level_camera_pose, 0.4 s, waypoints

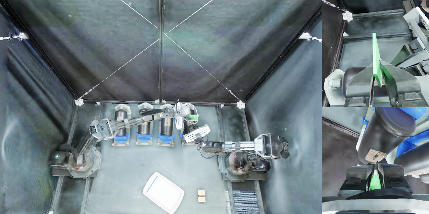R 197 1097 436, -17 57 80, -90 25 -37, 0. L 192 1046 453, 86 49 9, 4 11 -99, 3. Camera 1260, 1 89 45, 100 -1 0
R549774359483557580410525463000 L548762363586549509504511401003

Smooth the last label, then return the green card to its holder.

R550780361484557580411527463000 L548769365586550509504511401000
